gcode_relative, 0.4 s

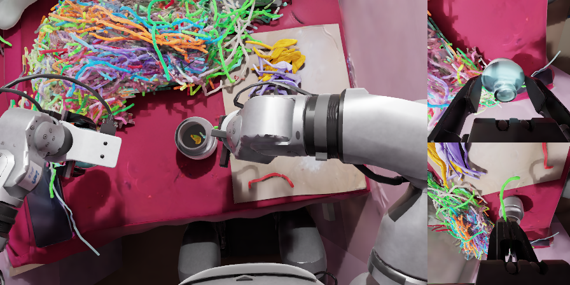R 257 1 150, 24 20 -95, -94 29 -18, 4. L 253 257 133, -1 1 -100, -96 29 1, 67. Camera 156 -17 718, 14 8 -99, -10 -99 -10

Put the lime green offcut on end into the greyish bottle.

T1 G91 G1 X5.6 Y32.5 Z15.6 A11.0 B-5.1 C-1.7 S0.2
T2 G91 G1 X0.0 Y0.0 Z0.0 A0.0 B0.0 C0.0 S54.8
